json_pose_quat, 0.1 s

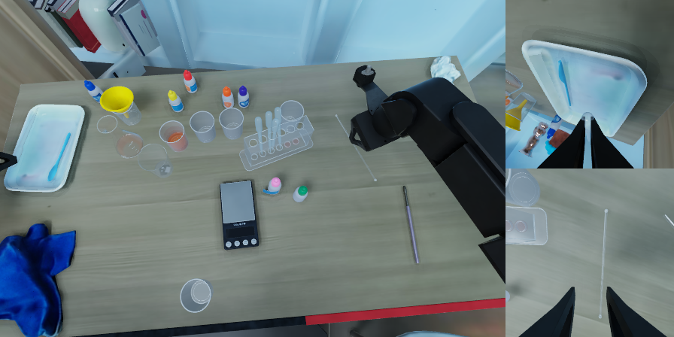R 605 -259 77, 19 12 -97, 44 -90 -2, 32. L 543 461 64, 43 -32 -85, 2 94 -35, 5. Camera 356 -42 566, 33 1 -94, 2 -100 0
{"right": {"position": [0.605, -0.259, 0.077], "rotation": [0.036, -0.968, -0.222, -0.108], "gripper": 0.032}, "left": {"position": [0.543, 0.461, 0.064], "rotation": [0.218, -0.029, 0.960, -0.174], "gripper": 0.005}}

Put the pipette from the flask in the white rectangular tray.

{"right": {"position": [0.615, -0.267, 0.067], "rotation": [0.028, -0.973, -0.211, -0.093]}, "left": {"gripper": 0.000}}
